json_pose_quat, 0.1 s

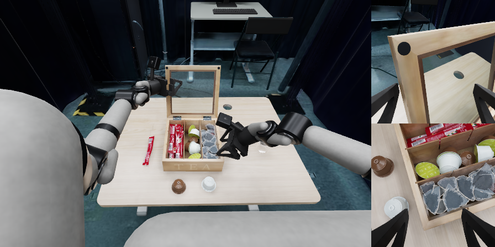R 454 -65 134, 21 61 -77, 95 -33 0, 61. L 728 114 224, 72 -65 -23, -62 -76 20, 85. Base. Camera 64 62 653, 70 0 -72, -1 -100 0
{"right": {"position": [0.454, -0.065, 0.134], "rotation": [0.199, -0.766, -0.546, -0.277], "gripper": 0.061}, "left": {"position": [0.728, 0.114, 0.224], "rotation": [0.282, 0.756, -0.207, 0.553], "gripper": 0.085}, "base": [0.000, 0.000, 0.000]}

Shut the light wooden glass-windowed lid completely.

{"right": {"position": [0.463, -0.087, 0.137], "rotation": [0.208, -0.756, -0.557, -0.272], "gripper": 0.063}, "left": {"position": [0.734, 0.105, 0.219], "rotation": [0.282, 0.757, -0.209, 0.550], "gripper": 0.086}}
